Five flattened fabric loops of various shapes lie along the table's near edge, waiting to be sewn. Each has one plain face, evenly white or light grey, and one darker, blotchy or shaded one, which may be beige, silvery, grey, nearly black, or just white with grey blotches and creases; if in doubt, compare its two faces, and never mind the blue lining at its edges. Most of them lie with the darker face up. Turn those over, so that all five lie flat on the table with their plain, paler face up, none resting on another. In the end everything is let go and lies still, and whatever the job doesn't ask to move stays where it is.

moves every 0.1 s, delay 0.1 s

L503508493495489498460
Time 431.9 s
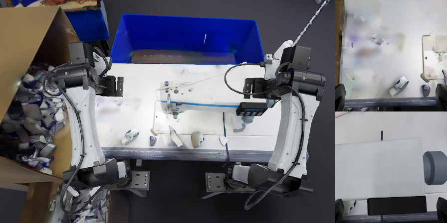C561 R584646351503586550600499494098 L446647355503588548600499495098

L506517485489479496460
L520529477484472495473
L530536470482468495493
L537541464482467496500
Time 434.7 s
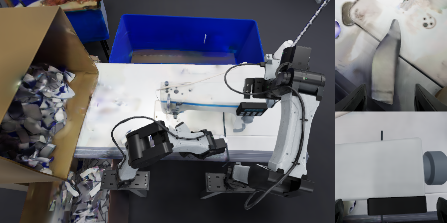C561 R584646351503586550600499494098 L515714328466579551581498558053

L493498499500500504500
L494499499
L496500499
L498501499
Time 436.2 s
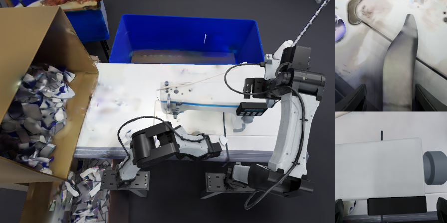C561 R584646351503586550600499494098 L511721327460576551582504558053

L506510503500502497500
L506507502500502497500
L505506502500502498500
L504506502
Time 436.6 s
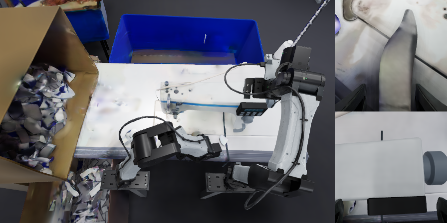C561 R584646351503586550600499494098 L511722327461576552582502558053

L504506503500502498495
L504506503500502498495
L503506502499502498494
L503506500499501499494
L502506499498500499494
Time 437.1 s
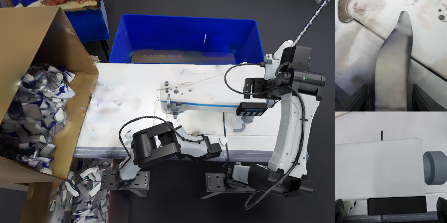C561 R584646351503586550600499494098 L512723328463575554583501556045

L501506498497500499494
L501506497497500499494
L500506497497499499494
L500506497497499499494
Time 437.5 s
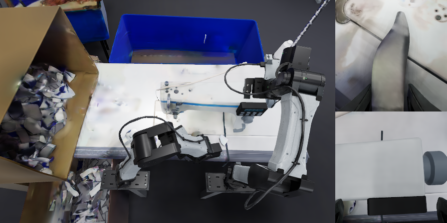C561 R584646351503586550600499494098 L512723329463575555584501555036

L500506496497499499494
L500506496497499499494
L500506496497499499494
L500506496497498498494
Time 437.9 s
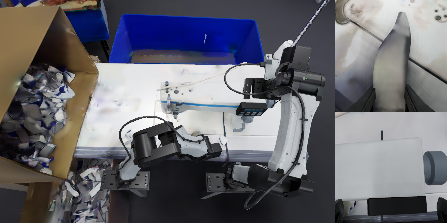C561 R584646351503586550600499494098 L512723329463575555584501555029

L500506496497498498494
L500506496497498498495
L497499497496498500495
L493493497496498501507
L495485498496498500500
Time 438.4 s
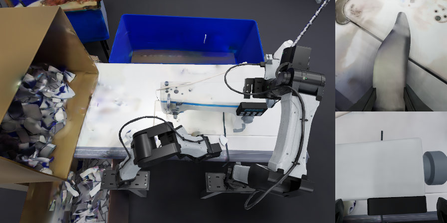C561 R584646351503586550600499494098 L512723329463575555584501555028

L497478498496498499500
L494476501493514513500
L493474504491529526500
L491473505490541536500
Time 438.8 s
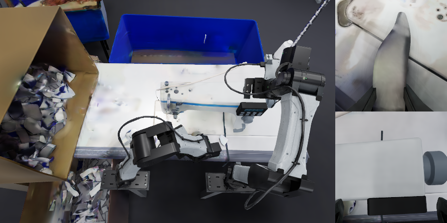C561 R584646351503586550600499494098 L511722329462575554586508550028

L488472506491546542500
L485470505492548546500
L484468504493550548500
L486463504494550549500
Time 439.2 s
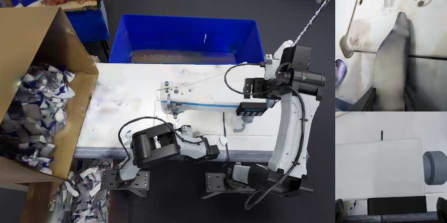C561 R584646351503586550600499494098 L508720329459568560589545509028

L488459504495550550500
L492455504496549551500
L493453505498549552500
L495451506499547553500
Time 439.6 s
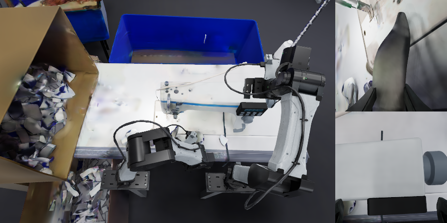C561 R584646351503586550600499494098 L504714329463558573554577466028

L496451506500546555500
L501453508500543556500
L503456509500540558500
L506461512500536560500
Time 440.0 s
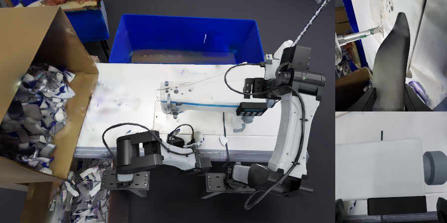C561 R584646351503586550600499494098 L503705330471547584492586449028

L508466514500533561500
L509472517499529562500
L512477519498526562500
L513485523497521558500
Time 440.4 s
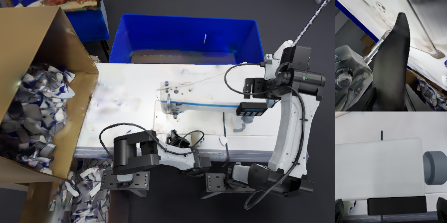C561 R584646351503586550600499494098 L504700333474538589432558456028

L516492524496517554500
L516496522497512542500
L516498519499508531500
L512498513500505518500
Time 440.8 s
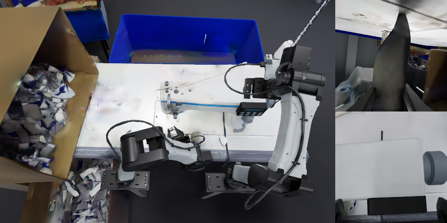C561 R584646351503586550600499494098 L506702339470532590407511465028

L508499508501503510500
L505499504501502504500
L504500502
L506513487487499497514
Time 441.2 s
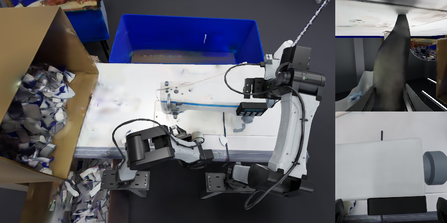C561 R584646351503586550600499494098 L507703340470528591405498469028

L508525472474497492500
L513533464469498489494
L520531461469499487494
L519526469474500487494
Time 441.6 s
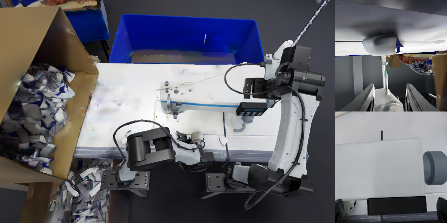C561 R584646351503586550600499494098 L507712334469547583406495468033

L517522476478500489500
L514511485486501491495
L510503490492501493500
L507497494496501495527
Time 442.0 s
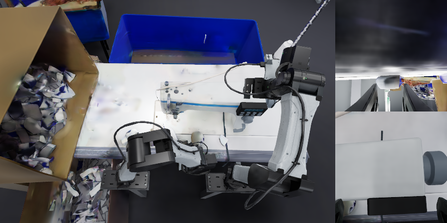C561 R584646351503586550600499494098 L511720328472564572406495467028

L506494496498501495528
L506492497498501496516
L506491497499501496500
L506491498499501496500
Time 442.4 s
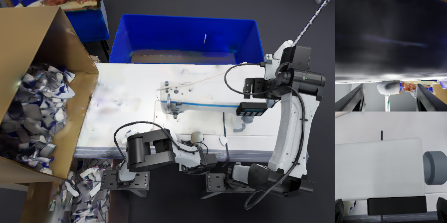C561 R584646351503586550600499494098 L511721327473566570405496468056

L505493499500501497500
L503496500
L501498500
hold
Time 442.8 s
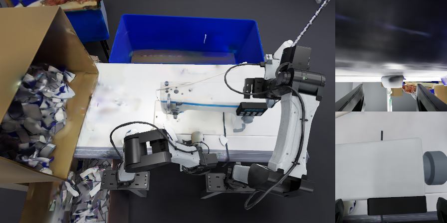C561 R584646351503586550600499494098 L512719327476567570405499469056

hold
L498495500500500501500
L496491500500500503500
L498482500500500502500
L500475500500500501500
L519479502492510506528
L534486504485520512528
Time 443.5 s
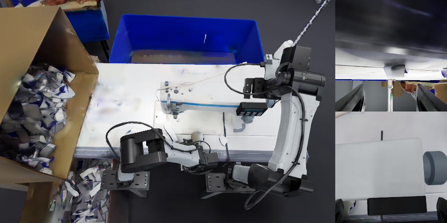C561 R584646351503586550600499494098 L514715327478568570405500470062

L555492513484525508515
L566496522486526501500
L554502524490522498500
L541508520494518498500
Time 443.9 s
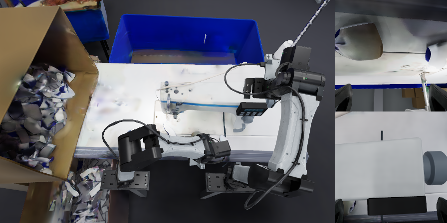C561 R584646351503586550600499494098 L530708331493576564400498491084

L524511511496512500500
L517510507498507500500
L512510506498503500500
L509510506
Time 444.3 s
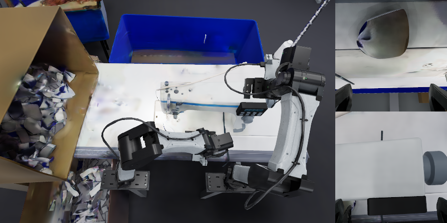C561 R584646351503586550600499494098 L535708333501579561400498504084

L508509506
L507509507
L506507506
L504504503
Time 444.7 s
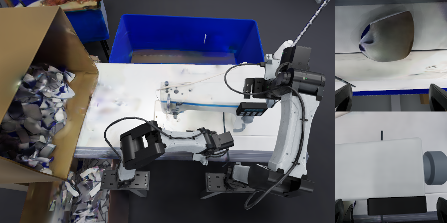C561 R584646351503586550600499494098 L537710334500580560400497505084

L503501501
hold
hold
hold
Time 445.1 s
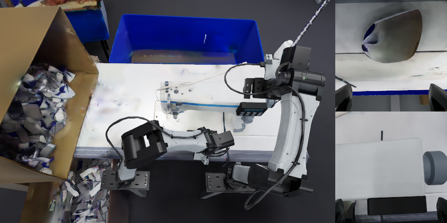C561 R584646351503586550600499494098 L538710335501580560400498504084

hold
L499514501499500500500
L499527501497500500500
L498533501497500500500
L494534500497500502500
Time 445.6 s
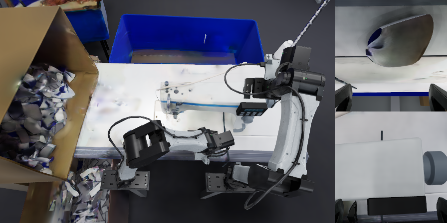C561 R584646351503586550600499494098 L539714336502580560400500504084

L494527498
L496521499
L495517499
L494515498
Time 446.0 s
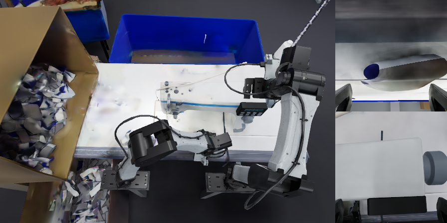C561 R584646351503586550600499494098 L539721336502581558400500504084

L492512498
L491510498
L491508498
L491508498
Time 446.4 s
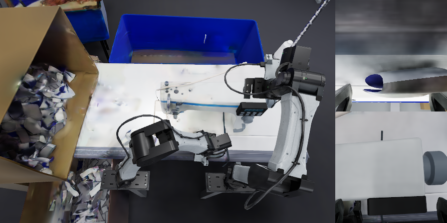C561 R584646351503586550600499494098 L540722336503581559400501504084

L490508498499500503495
L490508498499500503495
L491507498499500503494
L492507498499500502494
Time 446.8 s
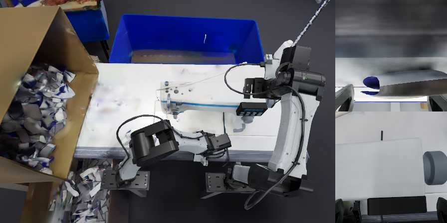C561 R584646351503586550600499494098 L539722336502581559400500504079

L493506498499500502494
L493506497498500502494
L494506497498500501494
L495505496497500501494
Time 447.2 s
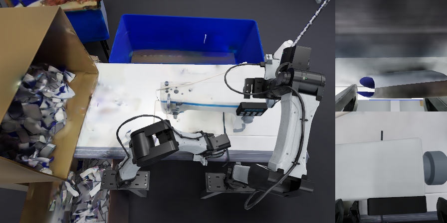C561 R584646351503586550600499494098 L539722337502579561400500504070

L496505496497500501494
L496505495497500501494
L496505495496500501494
L496505495496500501494
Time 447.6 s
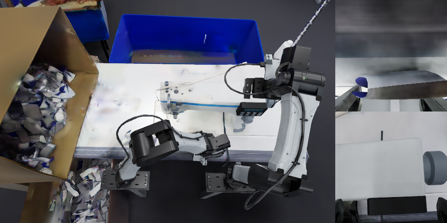C561 R584646351503586550600499494098 L538722337502579561400500504062

L497505495496500501494
L497505495496500501494
L497505495496500501494
L497505495496500501495
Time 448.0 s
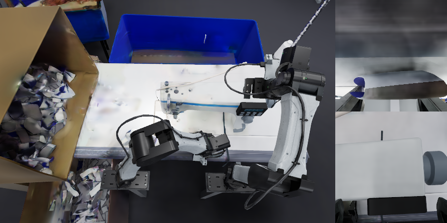C561 R584646351503586550600499494098 L538722337502579561400500504057

L494500496496500503495
L492496496496500504507
L494487497496500503500
L497479498496500501500
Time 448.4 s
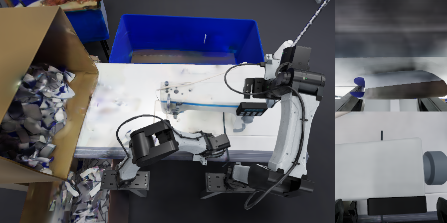C561 R584646351503586550600499494098 L538722337502579561400500504057

L513475492488493481500
L529470487480486461500
L534463486473480446500
L536459488471477438500
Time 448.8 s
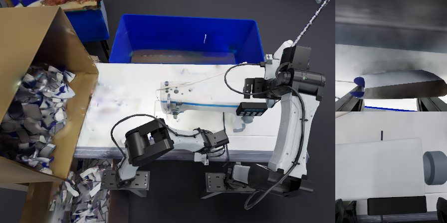C561 R584646351503586550600499494098 L539721334510586550401514496057

L536453490468477435500
L539448490466477432500
L539444491464478432500
L538440492462479432500
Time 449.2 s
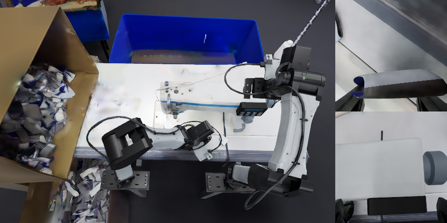C561 R584646351503586550600499494098 L540717331545584532425555462057

L535440496459480434500
L533439498456480435500
L530443502454481440500
L528449504452483444500
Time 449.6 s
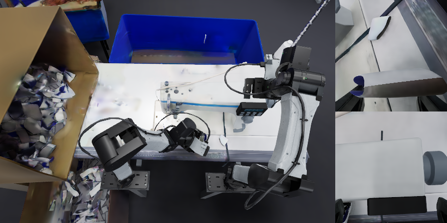C561 R584646351503586550600499494098 L542714329576562520473558424057

L522466505453485453500
L517476506455487459500
L515481505465490467500
L514483506474493473500
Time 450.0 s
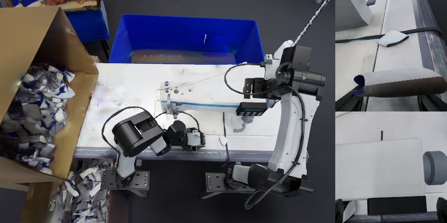C561 R584646351503586550600499494098 L544718330590541514506520402057

L510484504485496481500
L506488503492498487500
L503489502497499491500
L502491502499500493500
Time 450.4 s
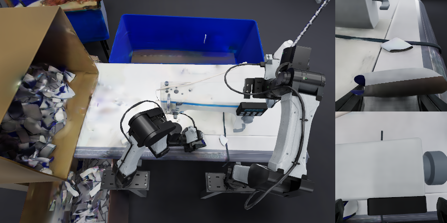C561 R584646351503586550600499494098 L545719330594530513513502401057

L500492502499500495509
L499492502499499496500
L496501500498499501500
L493509499497500506500
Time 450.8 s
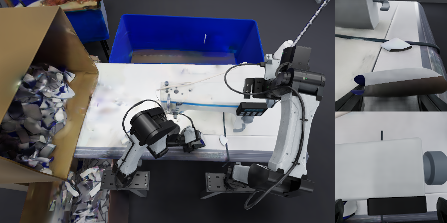C561 R584646351503586550600499494098 L544719330595529513513500401057

L491508499497500512500
L487508499497499519500
L487505500497499518500
L487506502498498514500
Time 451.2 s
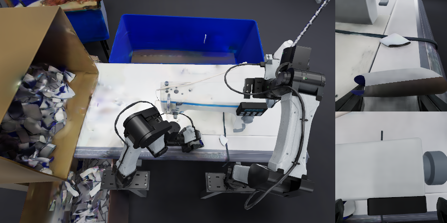C561 R584646351503586550600499494098 L542719329593536511512499401057

L491506504500498509500
L495505504500498506500
L496505503500498505521
L497503504500497504521
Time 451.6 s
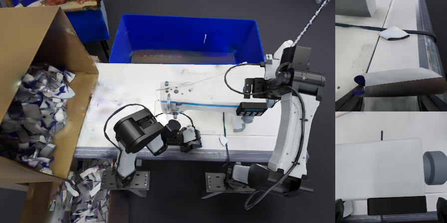C561 R584646351503586550600499494098 L540720329590542510511499401062

L499499505501497502512
L502494507503497500500
L503494507502498500500
L503494506
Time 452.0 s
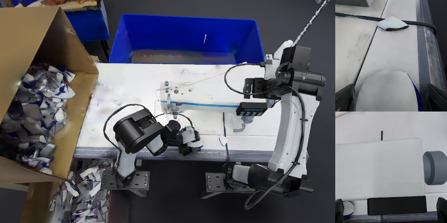C561 R584646351503586550600499494098 L538722328588546509512497401078

L504494505
L504494504
L504494503
L504494502
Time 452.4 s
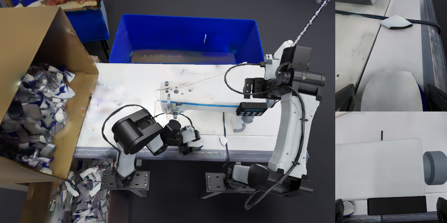C561 R584646351503586550600499494098 L538722329587547511514498401078

L503494502
L503494501
L503495500
L502495500
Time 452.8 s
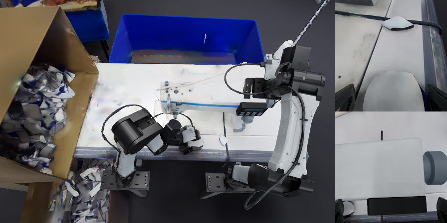C561 R584646351503586550600499494098 L538721330588547512514498401078

L502496500
L502496500
L502497500
L502497500
L502497500
L501497500
L501497499
L501498499
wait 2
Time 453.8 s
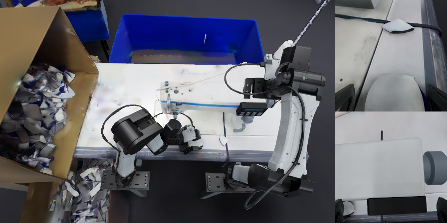C561 R584646351503586550600499494098 L539721330588546512514499401078

hold
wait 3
L498502498498499502500
L496502496497499504500
L495495496496499505500
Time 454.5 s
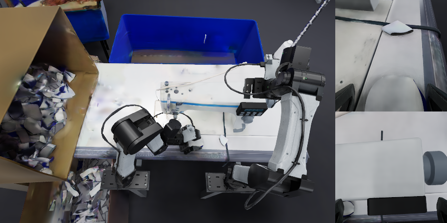C561 R584646351503586550600499494098 L539720330589545512513500401078

L493490495495500506500
L477497503487482511495
L462507511478464515495
L442517509473450517494
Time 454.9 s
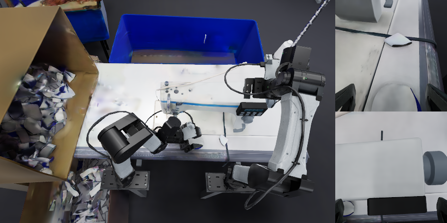C561 R584646351503586550600499494098 L538711331588544516519498402075

L427527503470443518494
L422532496472443517494
L421532497476443515494
L416535498479442516494
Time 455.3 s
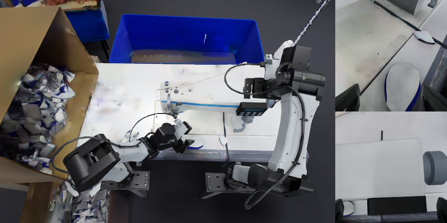C561 R584646351503586550600499494098 L523708331573554542559480422066

L410538497482441518494
L407530495487441519494
L404520493492441520494
L412505494500447522494
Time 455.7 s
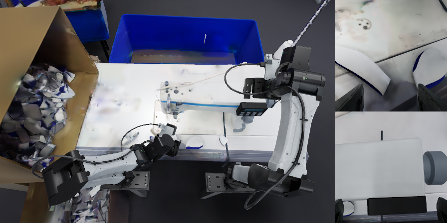C561 R584646351503586550600499494098 L506712327545567559589474462057

L423490498507453523494
L436488502510464523500
L443493504511473524500
L452497506510482521500
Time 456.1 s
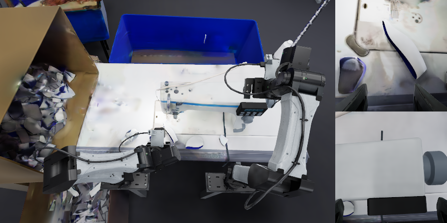C561 R584646351503586550600499494098 L494711324513572568599484498051

L464496505508489516500
L474493506508493512500
L479493505507495511500
L481493505507497511500
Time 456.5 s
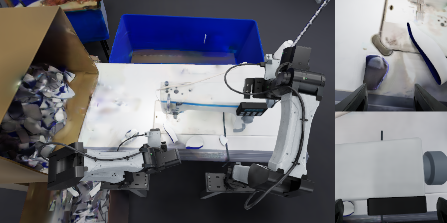C561 R584646351503586550600499494098 L488711324501572569599491508051

L481494505506498512500
L483495504506498511500
L485496503505499509500
L489497502503499507500
